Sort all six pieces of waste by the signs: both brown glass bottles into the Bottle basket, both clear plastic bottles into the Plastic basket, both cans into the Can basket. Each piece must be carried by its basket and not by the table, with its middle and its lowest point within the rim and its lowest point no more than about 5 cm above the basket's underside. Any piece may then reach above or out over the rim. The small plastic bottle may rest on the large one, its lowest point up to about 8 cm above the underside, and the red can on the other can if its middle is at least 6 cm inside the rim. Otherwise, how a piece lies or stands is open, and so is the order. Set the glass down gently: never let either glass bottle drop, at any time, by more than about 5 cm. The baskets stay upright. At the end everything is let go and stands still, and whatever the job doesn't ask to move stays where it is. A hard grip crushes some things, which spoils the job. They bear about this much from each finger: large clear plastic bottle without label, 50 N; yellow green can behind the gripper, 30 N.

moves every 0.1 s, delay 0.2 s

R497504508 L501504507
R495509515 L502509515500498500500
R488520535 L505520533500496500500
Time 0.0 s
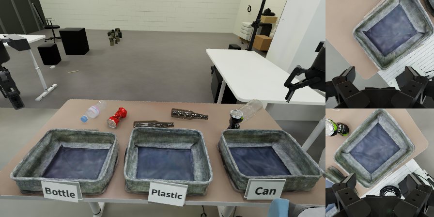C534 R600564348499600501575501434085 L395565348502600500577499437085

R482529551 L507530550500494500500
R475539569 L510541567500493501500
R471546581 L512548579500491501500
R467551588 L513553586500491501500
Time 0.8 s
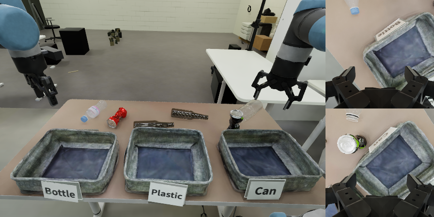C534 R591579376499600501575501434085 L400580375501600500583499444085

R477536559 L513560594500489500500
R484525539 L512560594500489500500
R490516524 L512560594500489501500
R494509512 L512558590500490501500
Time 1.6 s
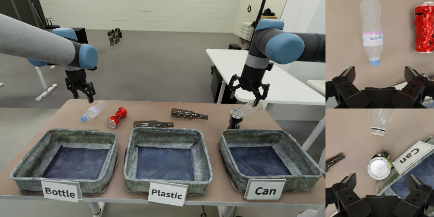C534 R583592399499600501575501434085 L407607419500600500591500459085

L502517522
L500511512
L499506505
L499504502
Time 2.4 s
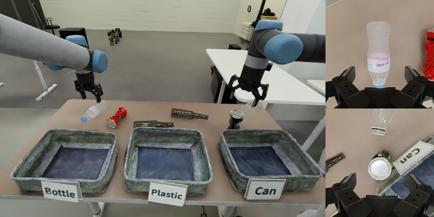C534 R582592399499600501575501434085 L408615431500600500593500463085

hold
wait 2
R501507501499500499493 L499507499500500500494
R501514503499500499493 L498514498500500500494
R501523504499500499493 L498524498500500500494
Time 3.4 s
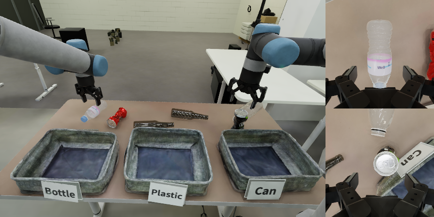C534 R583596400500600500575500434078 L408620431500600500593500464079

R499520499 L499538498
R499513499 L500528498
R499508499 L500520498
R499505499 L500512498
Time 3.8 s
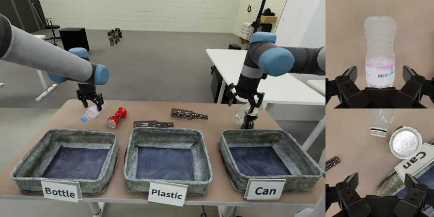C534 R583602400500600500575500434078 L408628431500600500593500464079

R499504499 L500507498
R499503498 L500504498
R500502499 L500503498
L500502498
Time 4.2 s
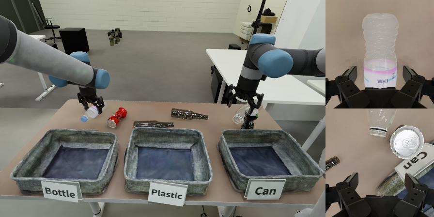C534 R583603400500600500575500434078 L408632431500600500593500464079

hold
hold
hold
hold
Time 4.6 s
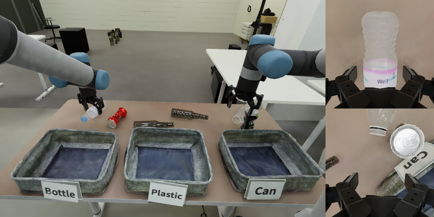C534 R583604400500600500575500434078 L407632431500600500593500464079

hold
R500492500 L500499501500500500460
R500484500 L500499501500500500460
R511471503 L500499501500500500460
R521460507 L500498501
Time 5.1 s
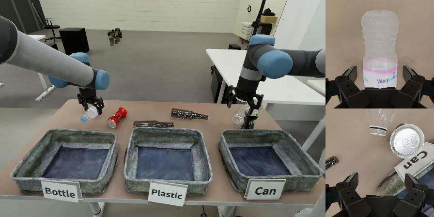C534 R583604400500600499575499434078 L407632431500600499593499464079

R540462512 L500498501500500500460
R555467516 L500499501500500500460
R555477516 L500490501501500500460
R550484515 L500481500501500500460
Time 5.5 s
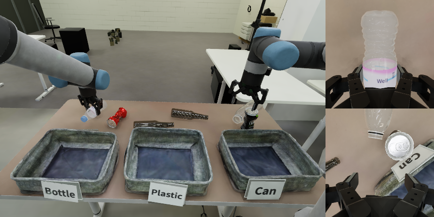C534 R587597401500600499575499434078 L407632431500600499593499464053

R536490511 L500457500
R523494507 L500435500
R513496505 L506415495500502500490
R507497503 L512402490499504500490
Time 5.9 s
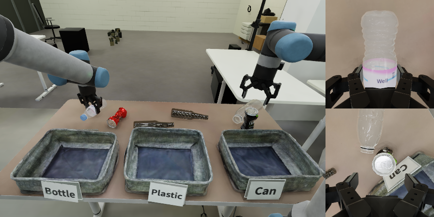C534 R599593404500600499575499434078 L407628431500600499593499464053

R504498502 L529408474498510500490
R503498502 L544419460496515500490
R502498502 L559441446495521499490
R501499501 L569460437494525499490
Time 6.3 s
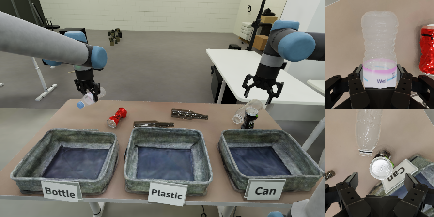C534 R601593405500600499575499434078 L410608428500600498592499460053

L575477431494527498490
L578487428493528498490
L580494426493528497490
L580497425493529497490
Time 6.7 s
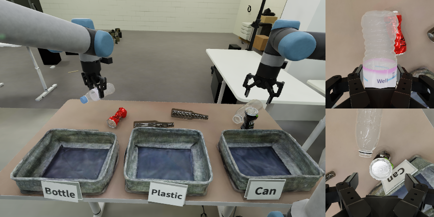C534 R601592405500600500575500434078 L426597415500600493583496444053

L581498424493529497490
L580499424493529496490
L580499424493529496490
L580499424492529495490
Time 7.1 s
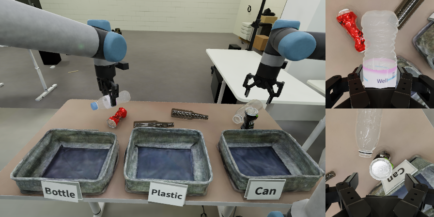C534 R601592405500600500575500434078 L445596397500599487567490426053

L580499424492528495490
L580499423492528494490
L580499423492528494490
L580499423493528493490
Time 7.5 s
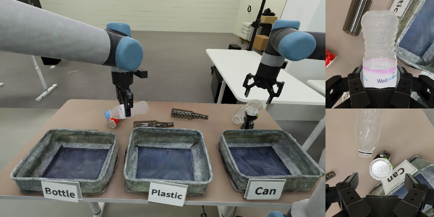C534 R601592405500600500575500434078 L465596380500598481547483413053

L578505424493528493490
L576511425493527493490
L568527430494524493490
L561543435494521494490
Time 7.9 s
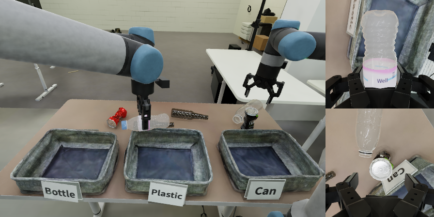C534 R601592405500600500575500434078 L484596362501597475525475406053

L545564446496516495490
L531580457497511497490
L517583468498507498490
L508581476499504499490
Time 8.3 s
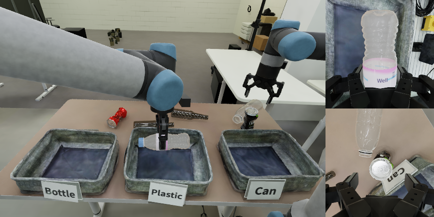C534 R601592405500600500575500434078 L499605347501595470506470405053

L503567483
L501554487
L500536491
L499522494
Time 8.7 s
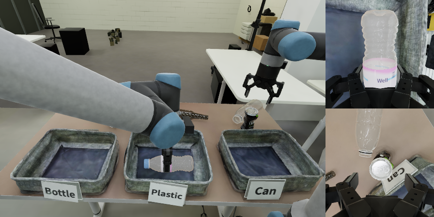C534 R601592405500600500575500434078 L503623341501595469501469405053

L499512496
L499507497
L499504498
L499503498
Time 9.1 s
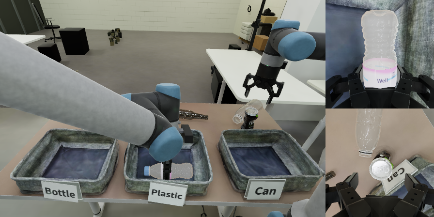C534 R601592405500600500575500434078 L503630339501595469501469405053

L499502499
hold
hold
hold
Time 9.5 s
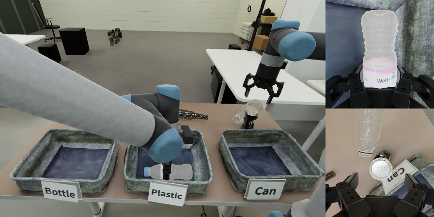C534 R601592405500600500575500434078 L503630339501595469501469405053

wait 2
R501507501 L500499500500500500514
R502514501 L500499500500500500512
R503522501 L500499500500500500512
R503530501 L500499500500500500512
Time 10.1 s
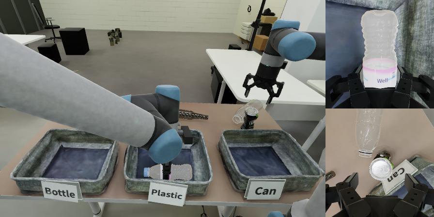C534 R601593405500600500575500434078 L503631339500595469501469405053

R503533501 L500490502500500500509
R502534500 L501481504
R502526500 L501459510
R502519500 L501439515
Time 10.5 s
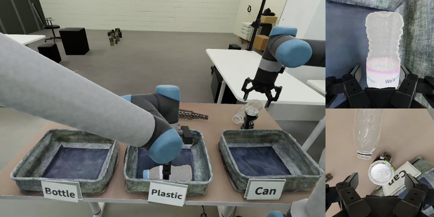C534 R601598406500600500575500434078 L502630339500595469501469405065

R502512500 L499420524
R502507500 L497407531502499500500
R502505500 L491412550505499500500
R501503500 L485421567508498500500
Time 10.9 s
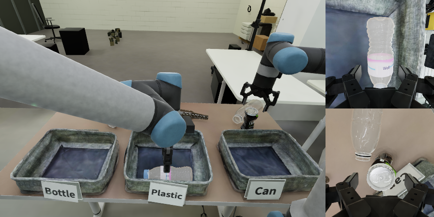C534 R602603406500600500575500434078 L503618341500595469501469405065

R501503500 L478441584511497500500
L473458597514497500500
L470477604516497500500
L468491608516496501500
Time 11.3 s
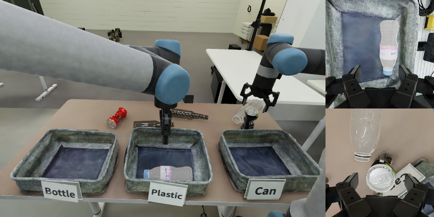C534 R602604406500600500575500434078 L500600356500596474503474404065

L468509608516496501500
L468522607516496501500
L472541594514497501500
L475555582513497501500
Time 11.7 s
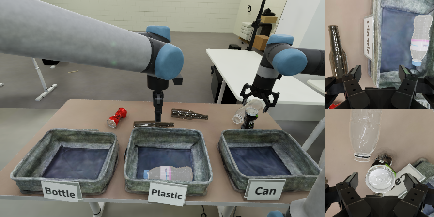C534 R602604406500600500575500434078 L493597380500599486506486401065

L481556561510498500500
L486552544507498500500
L490538527504499500500
L493525516
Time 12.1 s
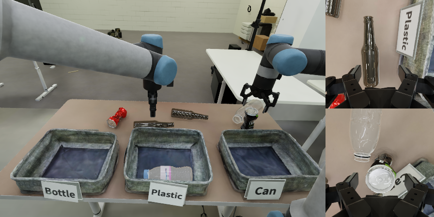C534 R602604406500600500575500434078 L488607400500600497508497400065

L495514509
L496508505
L497504503
L497503502
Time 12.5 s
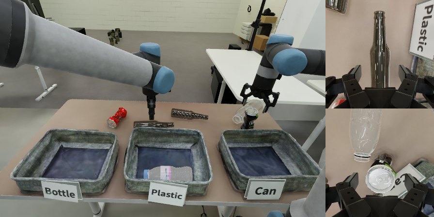C534 R602604406500600500575500434078 L487614405500600499509499400065

L498502501
L498501501
hold
hold
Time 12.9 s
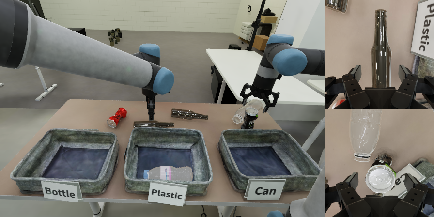C534 R602604406500600500575500434078 L486615405500600500509500400065

hold
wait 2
R500499500501500500473
R500499500501500500473
R500500500500500500473
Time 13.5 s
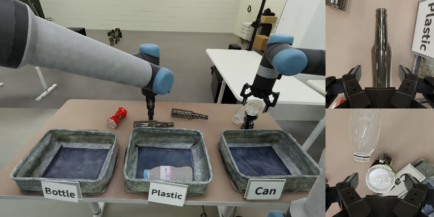C534 R602604406500600500575500434078 L486615406500600500509500400065

hold
R500501500500500501487
hold
hold
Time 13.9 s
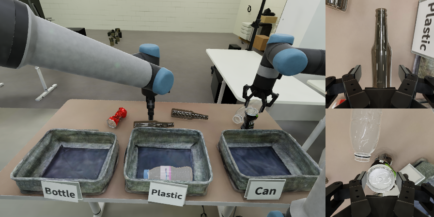C534 R602604406500600500575500434051 L486615406500600500509500400065

hold
hold
hold
hold
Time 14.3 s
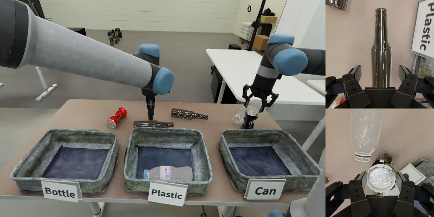C534 R602604406500600500575500434051 L486615405500600500509500400065

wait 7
R500501500
R500503500
R500504500
R500505500
R500505500
R500505499
R500505499
R500503499
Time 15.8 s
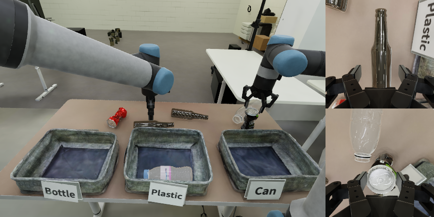C534 R602605406500600500575501434051 L486615405500600500509500400065

R500502499
R500502499
hold
hold
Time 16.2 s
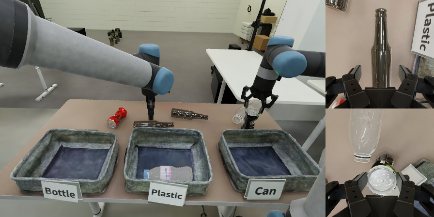C534 R602605406500600501575501434051 L486615405500600500509500400065

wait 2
R500492499 L499508499500500500511
R500483499 L498516497500499500511
R500460499 L497525496500499500511
R500438500 L496533496500499500511
R498416496 L497539496
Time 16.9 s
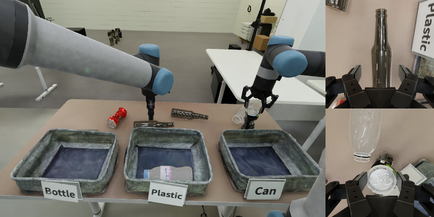C534 R602604405499600500575500434051 L486616405500600500509500400070

R496401491 L497542497
R487404470 L498542497
R479411451 L498541498
R469433429 L498532498
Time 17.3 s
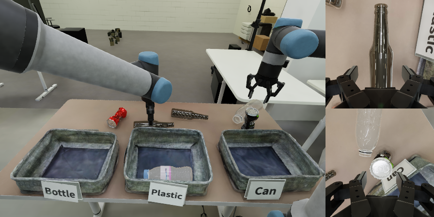C534 R602588404499600499575500434051 L485623405501600501510500400076

R463453414 L498523498
R459478406 L498516498
R458497402 L498511498
R461523411 L498507498
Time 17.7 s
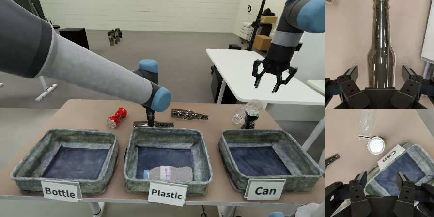C534 R595571390499600500575500434051 L485630405501600501510501400076

R465544420 L498504498
R475565442 L499501499
R483580461
R490581477
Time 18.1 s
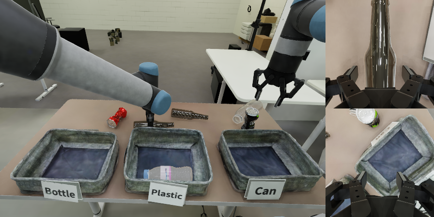C534 R586574368499600500575500434051 L485633404500600500510500400076

R494578487 L500498500
R497563493 L500498500
R498550496 L500498500
R498533498 L501498501
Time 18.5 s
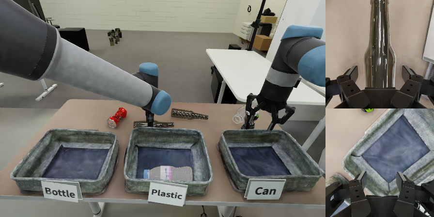C534 R583593361499600500575500434051 L485633404500600500510500400076

R499520499 L501498501
R499510499 L501498501
R499505499 L501498501
R499502499 L501498501
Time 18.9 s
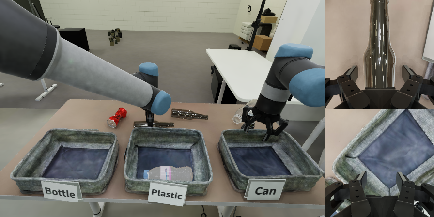C534 R583603361500600500575500434051 L485633404500600500510500400076

hold
hold
hold
hold
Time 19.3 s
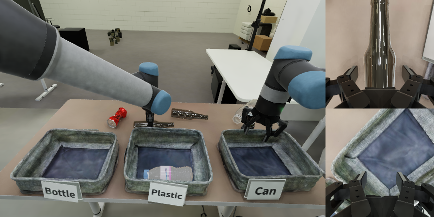C534 R583604361500600500575500434051 L485632404500600500510500400076

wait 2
R500499500500500500519 L500500500500500500460
R500499500500500500519 L500500500500500500460
R500499500500500500519 L500500500500500500460
R500499501500500500519
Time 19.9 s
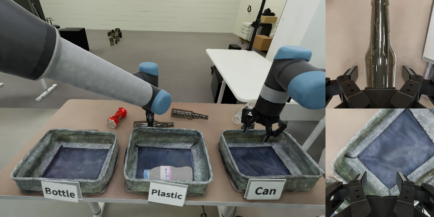C534 R583604361500600500575500434051 L485632404500600500510500400076

R500499501500500500505 L500499500500500500460
L499500499500500500460
L499491499500500500460
L500482500500500500460
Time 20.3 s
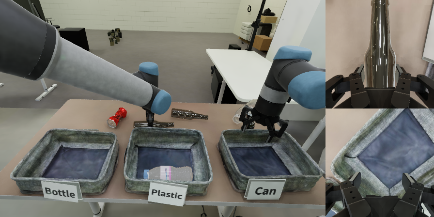C534 R583604360500600500575500434070 L485632404500600500510500400049

R499490501 L500459500
R497482502 L500439500
R479469508500498500500 L494419496
R462459514501497501500 L488406492501501500490
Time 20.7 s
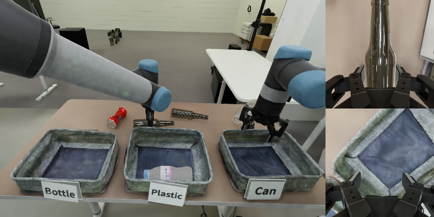C534 R583603361500600500575500434070 L485628404500600500510500400049

R437462523501495502500 L469411479504502500490
R417468530501494503500 L451421467507502500490
R402479535501493503500 L433443455509503500490
R393488538502492504500 L420462446510504500490
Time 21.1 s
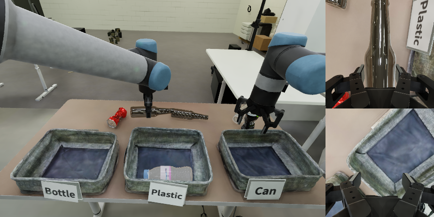C534 R575595364499600500576501436070 L482608402500600501509501400049

R388494539502492504500 L412479441511504501490
R385498540502491504500 L408490438512504501490
R384500540502491504500 L405497437512504501490
R384501540502491504500 L405500437512504501490
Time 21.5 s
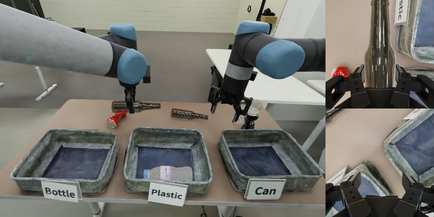C534 R551591373496600502580504441070 L465596390500600509506509401049

R384501540502491504500 L404503437512504501490
R384502540502492504500 L404505437512504501490
R384502540502492504500 L410513442511504501490
R384502541502492504500 L416521447511503501490
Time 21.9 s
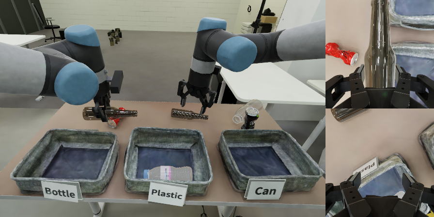C534 R523590383493600503584508447070 L443595375500598519503519402049

R384502540502492503500 L431538460509503501490
R384503540502491503500 L444553471507502501490
R385507540502491503500 L462567486505501501490
R386512540502491503500 L476576497503501501490
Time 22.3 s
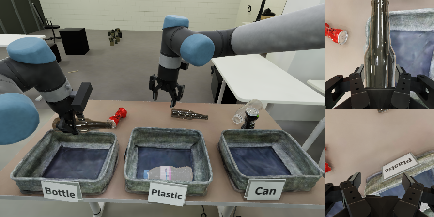C534 R496590393490599504587511453070 L423599362501596528500528404049

R390526538502492503500 L486576503
R393539537502492503500 L491574507
R406556532501493503500 L494562506
R418569527501494503500 L495551505
